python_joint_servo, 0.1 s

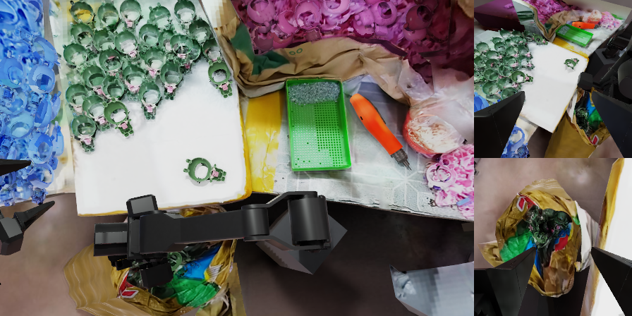R joints 45 102 71 -42 0 -12, 33 -16 70, 3 30 -95, 99 12 7, 74. L joints 1 62 71 -48 0 -1, 143 119 290, 36 -69 -63, -88 -47 1, 86. Camera -26 -215 905, 26 -4 -96, -15 -99 0
right.servo_j([0.785, 1.772, 1.240, -0.737, 0.007, -0.208])
right.gripper.move(0.074)
left.servo_j([0.019, 1.085, 1.239, -0.837, -0.004, -0.019])
left.gripper.move(0.086)

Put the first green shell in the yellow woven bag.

right.servo_j([0.772, 1.718, 1.228, -0.767, 0.011, -0.250])
right.gripper.move(0.075)
